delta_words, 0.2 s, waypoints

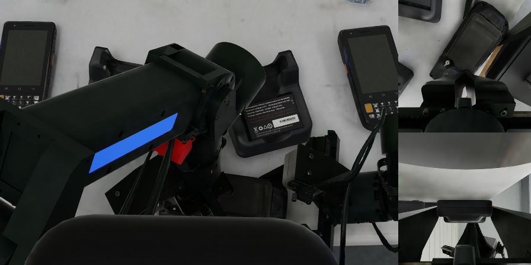R 78 833 383, -88 45 13, -15 1 -99, 68. L -5 809 378, 1 100 2, 45 1 -89, 0. Camera 849, 0 87 50, 100 0 0

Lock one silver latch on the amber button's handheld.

R right 0 close 40 L left 1 down 6 near 4 tipnear 1 ccw 22
